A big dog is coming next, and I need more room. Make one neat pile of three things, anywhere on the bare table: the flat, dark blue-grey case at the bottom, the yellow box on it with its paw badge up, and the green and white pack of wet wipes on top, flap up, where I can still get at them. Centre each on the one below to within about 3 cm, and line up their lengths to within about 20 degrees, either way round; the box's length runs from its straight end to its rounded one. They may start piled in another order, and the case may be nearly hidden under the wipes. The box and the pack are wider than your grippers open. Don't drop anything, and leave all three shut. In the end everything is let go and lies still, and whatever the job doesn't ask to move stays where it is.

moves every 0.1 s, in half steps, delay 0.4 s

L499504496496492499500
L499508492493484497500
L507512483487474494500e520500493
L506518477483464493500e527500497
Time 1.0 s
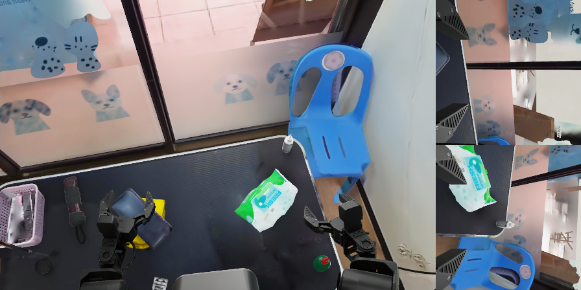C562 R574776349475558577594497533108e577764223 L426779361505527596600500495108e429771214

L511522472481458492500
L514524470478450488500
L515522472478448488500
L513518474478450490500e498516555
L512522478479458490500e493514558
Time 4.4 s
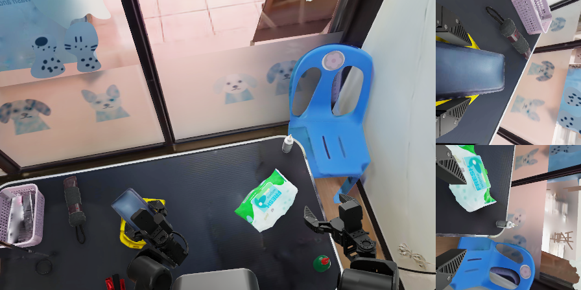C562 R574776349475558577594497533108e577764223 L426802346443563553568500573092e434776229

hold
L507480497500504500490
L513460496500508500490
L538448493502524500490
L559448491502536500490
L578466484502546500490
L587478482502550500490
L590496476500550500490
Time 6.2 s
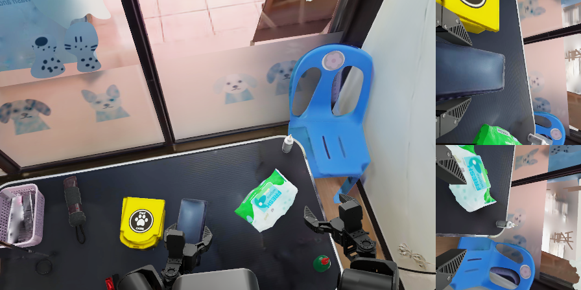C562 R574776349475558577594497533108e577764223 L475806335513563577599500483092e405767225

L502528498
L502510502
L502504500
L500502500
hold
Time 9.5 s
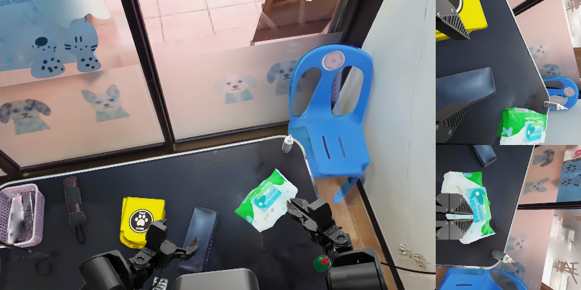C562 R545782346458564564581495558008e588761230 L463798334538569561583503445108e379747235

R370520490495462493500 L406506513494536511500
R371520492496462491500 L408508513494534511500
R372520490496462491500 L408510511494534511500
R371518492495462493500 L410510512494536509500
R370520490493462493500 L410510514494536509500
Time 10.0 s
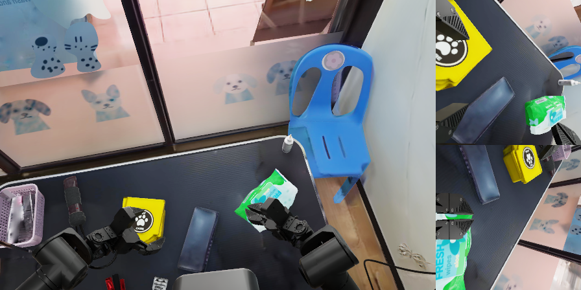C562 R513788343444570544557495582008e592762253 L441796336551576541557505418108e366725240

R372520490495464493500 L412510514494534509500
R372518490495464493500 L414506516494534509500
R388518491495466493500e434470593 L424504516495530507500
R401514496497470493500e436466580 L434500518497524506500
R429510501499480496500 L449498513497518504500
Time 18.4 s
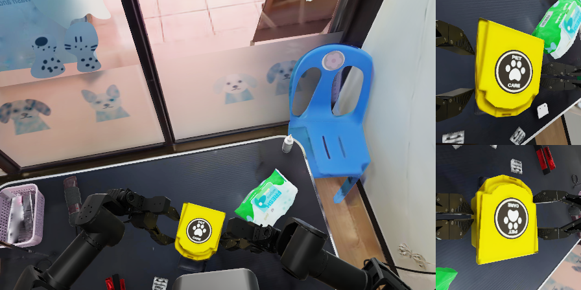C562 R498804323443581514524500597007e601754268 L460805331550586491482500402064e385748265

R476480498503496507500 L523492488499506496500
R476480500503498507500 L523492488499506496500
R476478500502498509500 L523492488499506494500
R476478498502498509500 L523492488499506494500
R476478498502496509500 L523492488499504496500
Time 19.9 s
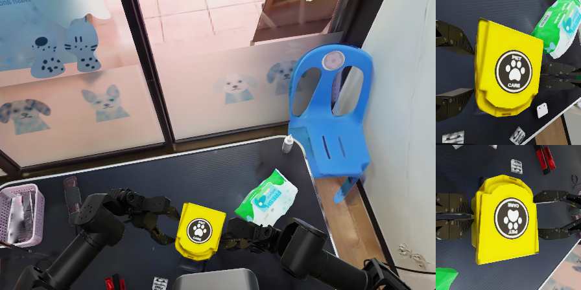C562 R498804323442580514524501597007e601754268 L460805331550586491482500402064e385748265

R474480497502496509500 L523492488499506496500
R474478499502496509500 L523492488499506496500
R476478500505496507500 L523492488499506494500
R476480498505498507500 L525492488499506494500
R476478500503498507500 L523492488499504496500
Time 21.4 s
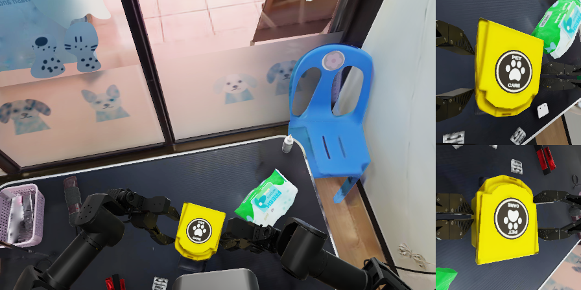C562 R498805323442581513523501597016e601754268 L460805332551586492483501402057e385748265

R491494502502500502510 L498492498500500500491
R494496501 L500492498
R496496499 L502494500
R494496499
R494496499
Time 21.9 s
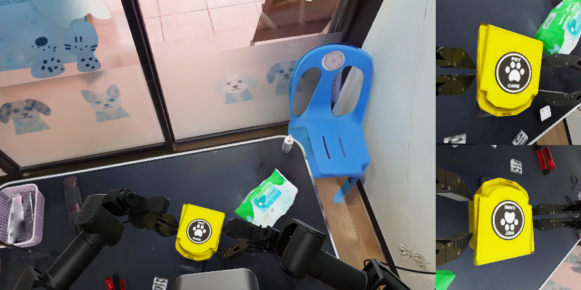C562 R497806323441580514523501597063e601754267 L459806332550586492483501401008e385748265

R505496497 L491498502
R513496496 L483498503
R530492493 L468492506
R540490491 L460486509
R531470496 L475462512502500500500
R518452499 L498440512
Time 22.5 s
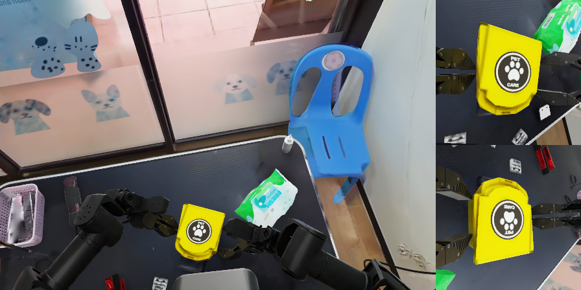C562 R498805323440579514523500597064e602753267 L458806332550586492483501401008e384747265

R530436512500508498500 L535422529512508500500
R547430519499516496500 L561416544520516500500
R564448526499524494500 L591436558527522499500
R574466530499526494500 L604462566531524500500
R582488528495528493500 L612488568531524500500
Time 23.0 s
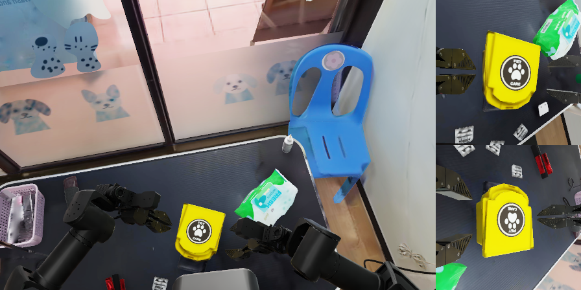C562 R506796322442580514525501597064e606750264 L455795335550587493481503402008e384745268

R584498528495528493500 L609498571533524500500
R585506526495528493500 L607508569531524500500
R592512529496530489500 L607512569531524500500
R594516530496530489500 L607518569530524502500
R594516530496528491500 L605518568530524502500
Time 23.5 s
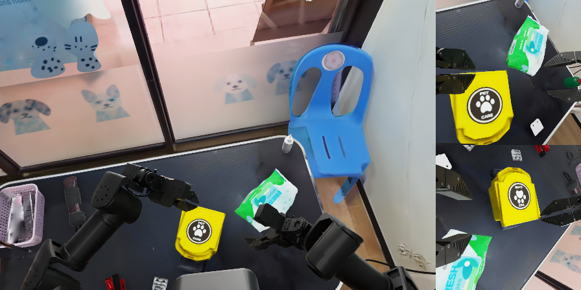C562 R524789328450584524546502589064e607750262 L482786352550586507461530413008e398746284

R581518521493524493500 L592516562526522501500
R572516519495522493500e519476495 L579514555522518502500
R556510517497518493500 L557510545518512501500
R543508510497512495500 L543506532514508501500
R520504504498506498500e508488501 L517506519506504501500
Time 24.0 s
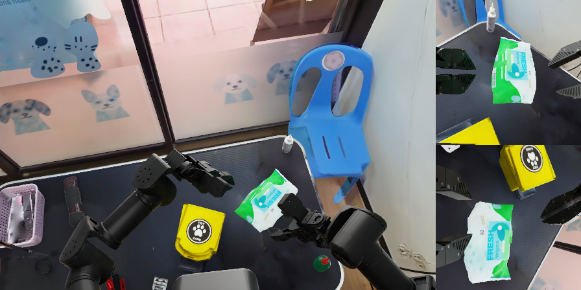C562 R545792335463588531566501575064e612745258 L510789369554582519444552435008e416744297

R508502499e508490501 L505502505e504488509
R504502499 L497500504
R504502501 L495500503
R504502501
R504502501
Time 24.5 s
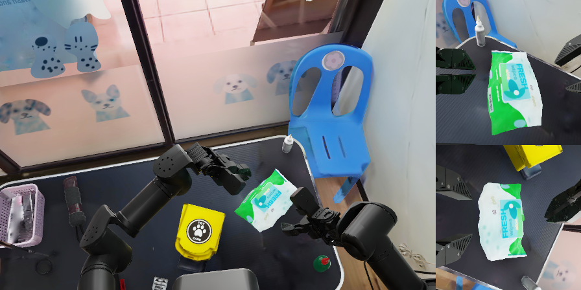C562 R553793338469589533573500569064e614742257 L520791375556580522440558444008e426741303

hold
hold
hold
hold
hold
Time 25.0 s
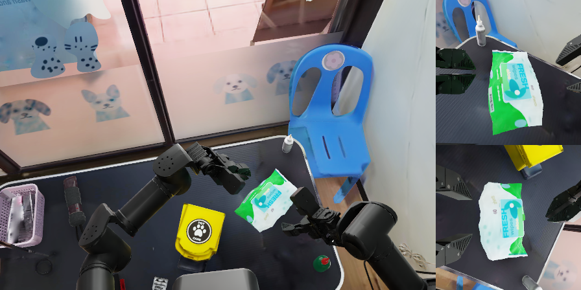C562 R553793338469589533573500569064e615741257 L519791375555580523440557444008e426740303

R500516500 L502518500
R500534502 L504534499
R498560498496500499500 L505558495
R498574498e521470498 L506574491
R496578499e515476505 L506580487
R500576500 L509576485
R486552508 L516552479e511506498
R479526516 L522530471e502504498
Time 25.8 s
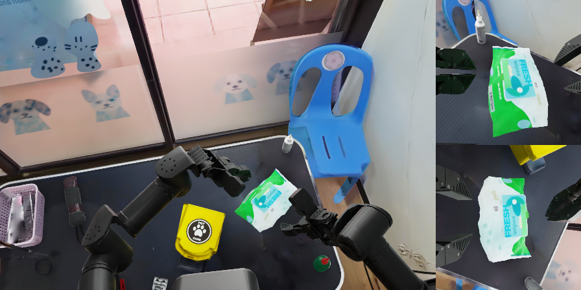C562 R553803340469589534573500568064e616740256 L520800376556580524440558445008e428741302

R480506521 L519510477
R485496514 L517500483500504500500
R490492510502502502500 L515500484
R488494510e502496509 L518500481498504498500
R488494510501500504500e504492509 L522500478496506497500
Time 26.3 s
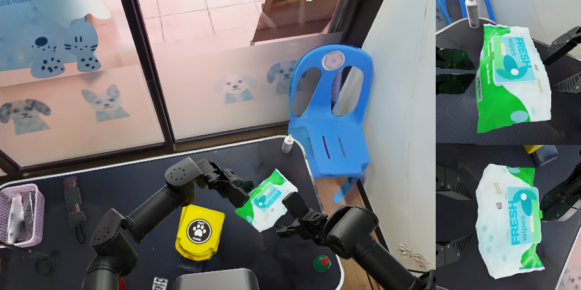C562 R551814342470590532573500569064e616739259 L524811372555580523440558444008e430744301

R486490512 L525500474497506495500
R488490510 L525500476496506497500
R488490510 L523500476496506497500e502496502
R488490508 L522500478498506498500e502496502
R488490508 L520500477498506498500
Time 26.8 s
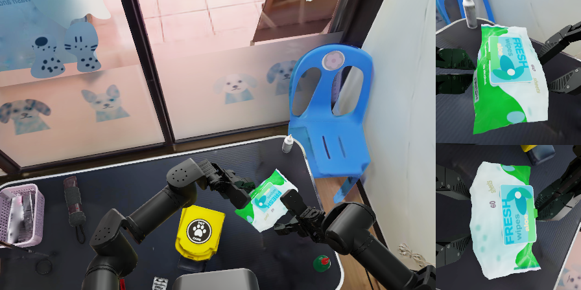C562 R550814344470590531573501568065e616739261 L524811371555580523440557445008e430744301

R488490508 L520498477498504498500
R488492508 L520498477498504498500
R488492508 L520500477499506496500
R488490508 L520500477497506495500
R488490508 L520500477496506497500
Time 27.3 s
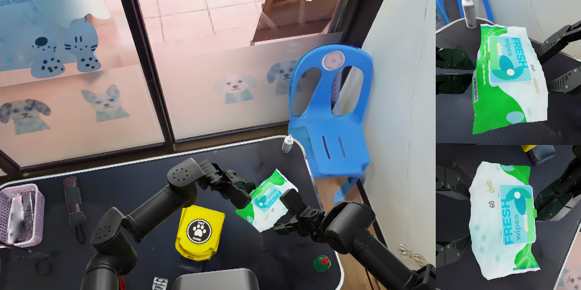C562 R550814344470590531573500568065e616739262 L525811371555580523440557444008e430743302

R488490508 L520498477496506497500
R488490508 L520498477498506498500
R488492508 L520498477498506498500
R488492508 L520498477498506498500
R488476508 L520482477496506497500
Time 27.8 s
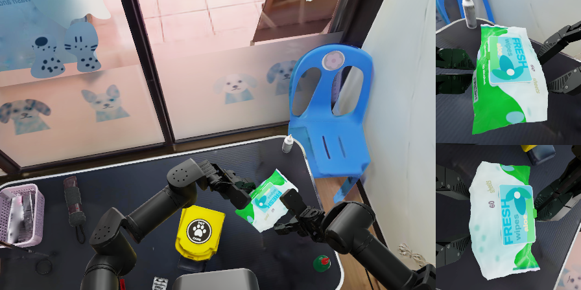C562 R550814344470590531573500568065e616739262 L525811371555580523440558444008e429743301

R488458510 L521466475496506497500
R487434514506500503500 L520440479
R487418516507500503500 L518424481
R481400513507498503500e505482529 L510406478501502496500
R476388510506496503500e504478543 L503392472501500496500
R470386507506492501500 L492388464501498494500
R460388505506490503500 L481390460501496494500
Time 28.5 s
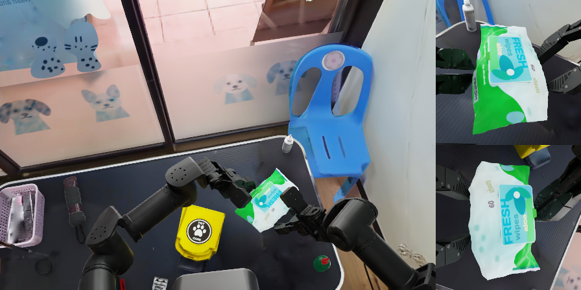C562 R549805342470591530573501568065e615739265 L524803370555581522439556444008e426742301

R443402500505486505500e519424561 L461404448499492496500e434488484
R436414492506482503500e521408561 L451414438499488496500e427492474
R426436482504478501500 L439436426501486496500
R417452478504474501500 L429454420501486496500
R405474476504472503500 L420480416498484498500
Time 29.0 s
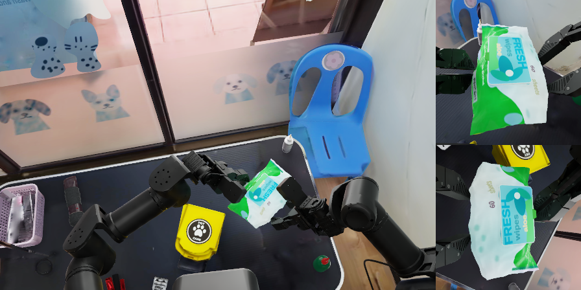C562 R541781340466590528567502574065e615733277 L514779365552581528445556438008e412739298

R400488477504474503500e457494565 L420492416498482498500
R399504473502474502500e454498561 L422512414498482498500
R401512473504472503500 L424518417499482496500
R401522473501474504500 L430530418499484496500
R405528474501476504500e441524542 L437536423498486498500
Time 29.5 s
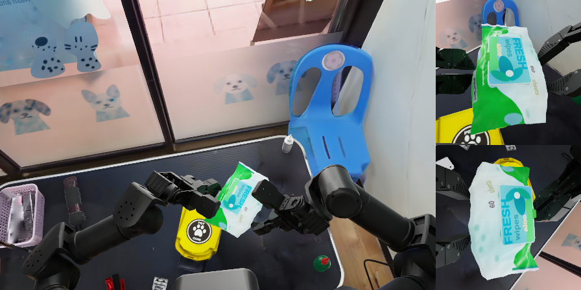C562 R521773332462590521549501587065e610725292 L489770351544581539460556428008e391738284

R417530476501480504500e453514532 L454538430496488497500
R430526481501484504500 L468534441497492495500
R446520486501488504500 L486528453497498495500
R457516490499492506500 L499524461499500496500e490498464
R472504495499496506500e499490508 L513512472e499508482
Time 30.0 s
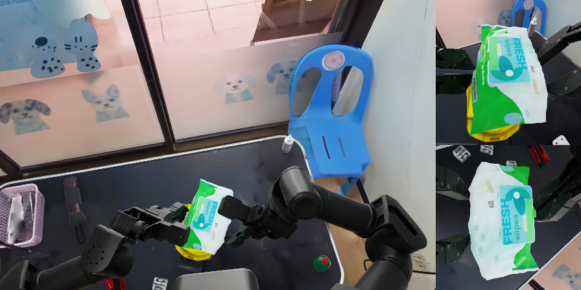C562 R501781326458590513530500596065e599729303 L466778337535580548476557422008e375735263

R480492496e504480509 L522502478497506495500
R483486503 L527492485499508496500
R484488501 L528494483499508496500
R484488501 L528494483499508496500
R483486503 L527494485499508496500
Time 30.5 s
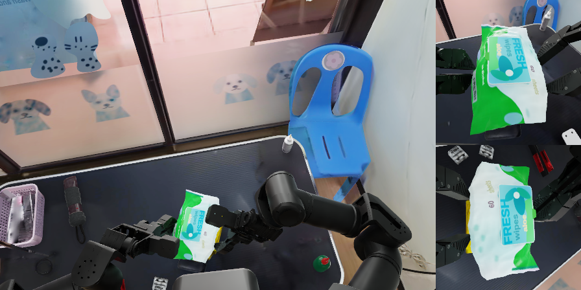C562 R495786324458590510524501597065e594731305 L459784333533580550481557420008e370732253

R483486503 L527494485499508496500
R484488501 L528494483499508496500
R484488501 L528496483499508496500
R484488501 L528496483499508496500
R484488501 L528494483499508496500
R484488501 L527494485499508496500
R484488501 L528496483499508496500
R481494503 L525502484499508496500
R479502506 L523510486499506496500
R479508504 L521516488499506496500
R477508504e505482507 L521516486499508496500
R484506501502500502500e506472513 L512508492500504498500
R496504499500498498500 L508500499500500500500
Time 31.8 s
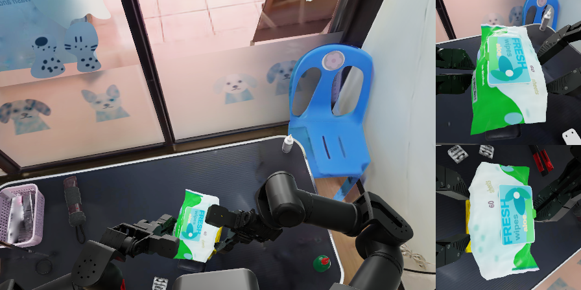C562 R495787324458590510523500597065e595730306 L459784333533580550481557420008e370732253

R507500497 L500500500
R515498495 L492500499
R528490491 L475490503
R538484491e544462484 L462484509
R541472489e543454486 L459470515
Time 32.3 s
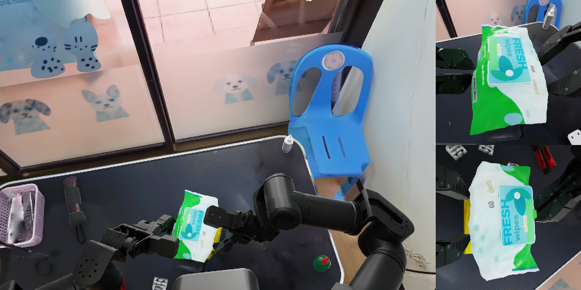C562 R494790324458590510523500597065e596727306 L458787334532580550481557420008e370731252

R542462492 L466460510
R542452494 L465450512
R544448492 L465444512
R538456495 L469450513
R529466497 L475460512
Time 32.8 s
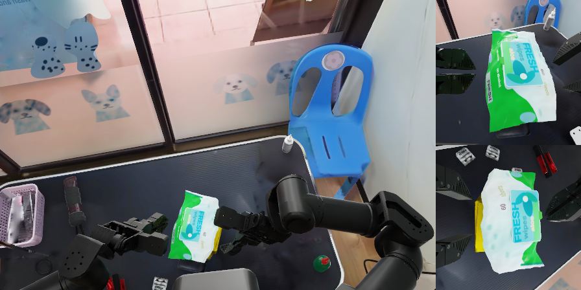C562 R502784322457590509523501597065e604720302 L451782334533581549481556420008e366722249

R517482497 L488480508
R508496499e507484497 L495492507
R505502497e504490499
R506502499
R504502499
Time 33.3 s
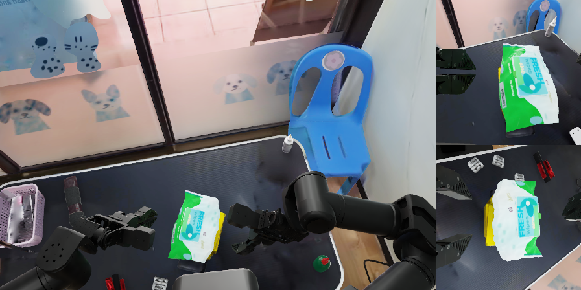C562 R509774320457590510523500597065e610713299 L445772336533580549480557420008e363712246

R504502499
hold
hold
hold
hold
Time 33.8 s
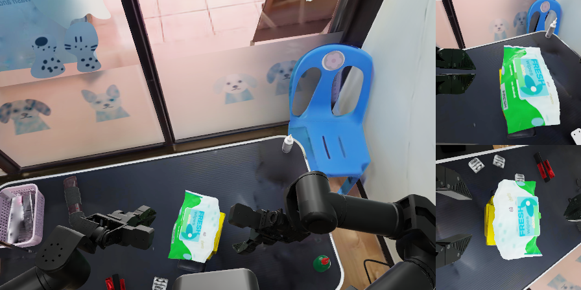C562 R509774320457590510523500597065e611711299 L445772336533580549480557420008e363711246

hold
hold
hold
hold
hold
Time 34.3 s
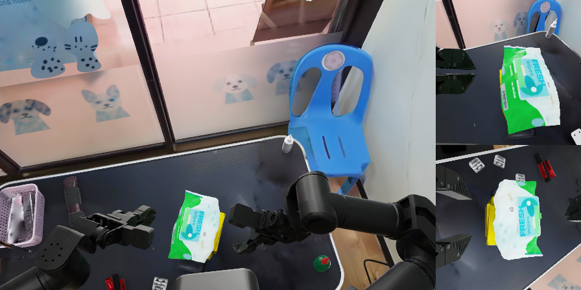C562 R510775320457590510523500597065e611711299 L445772336533580549480557420008e363711246

hold
hold
hold
hold
hold
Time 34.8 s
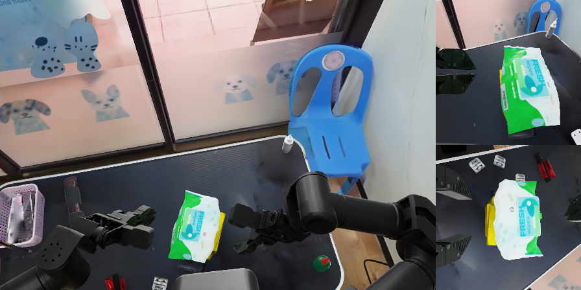C562 R510775320457590510523500597065e611711299 L445772336533580549480557420008e363711246

done
